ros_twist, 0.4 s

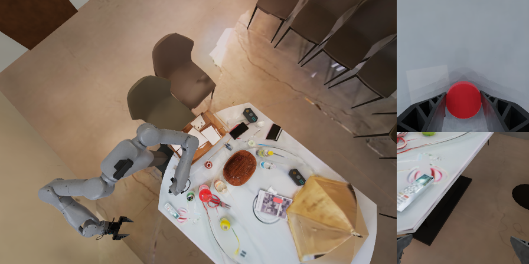R 261 -398 185, 76 31 -57, 39 -92 3, 82. L 318 5 21, -3 -17 -99, -98 18 0, 29. Camera 313 286 1427, -10 11 -99, 76 64 0

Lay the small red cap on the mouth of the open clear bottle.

right_twist: {linear: {x: 0.000, y: 0.000, z: 0.000}, angular: {x: 0.00, y: 0.00, z: 0.00}}
right_gripper: {position: 0.082}
left_twist: {linear: {x: 0.032, y: 0.106, z: 0.127}, angular: {x: 0.00, y: 0.00, z: 0.00}}
left_gripper: {position: 0.015}
